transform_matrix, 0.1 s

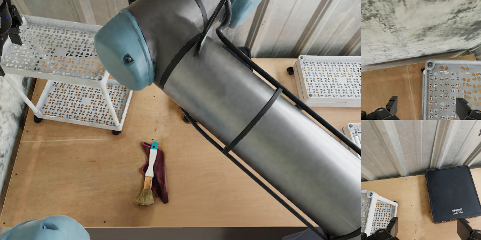R 600 50 412, 35 -4 -94, -16 -99 -2, 88. L 568 423 343, 4 20 -98, 98 -20 -1, 88. Camera 120 52 878, 46 -3 -89, -3 -100 2
right matrix: 0.924 -0.161 0.346 0.600 -0.158 -0.987 -0.036 0.050 0.347 -0.022 -0.938 0.412; gripper: 0.088
left matrix: 0.201 0.979 0.036 0.568 0.958 -0.204 0.203 0.423 0.207 -0.006 -0.978 0.343; gripper: 0.088

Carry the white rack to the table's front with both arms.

right matrix: 0.923 -0.191 0.334 0.602 -0.181 -0.982 -0.062 0.155 0.340 -0.003 -0.940 0.368
left matrix: 0.200 0.979 0.036 0.568 0.958 -0.204 0.203 0.423 0.206 -0.006 -0.979 0.343
